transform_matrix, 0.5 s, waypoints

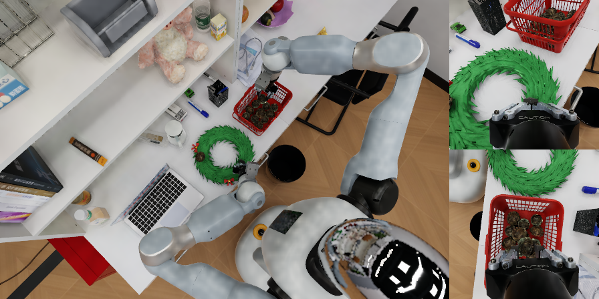R 459 -374 168, -1 4 -100, 98 17 -1, 31. L 359 -136 39, 47 -40 -79, -78 -61 -15, 0. Camera 223 118 1227, 18 -20 -96, -73 -68 0
right matrix: -0.174 0.985 -0.014 0.459 0.984 0.174 0.038 -0.374 0.040 -0.007 -0.999 0.168; gripper: 0.031
left matrix: 0.419 -0.777 0.469 0.359 -0.685 -0.610 -0.399 -0.136 0.596 -0.154 -0.788 0.039; gripper: 0.000

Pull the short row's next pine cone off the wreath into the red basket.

right matrix: -0.063 0.998 0.002 0.463 0.998 0.063 -0.001 -0.466 -0.001 0.002 -1.000 0.168; gripper: 0.018
left matrix: 0.423 -0.776 0.468 0.361 -0.685 -0.612 -0.395 -0.136 0.593 -0.154 -0.790 0.041
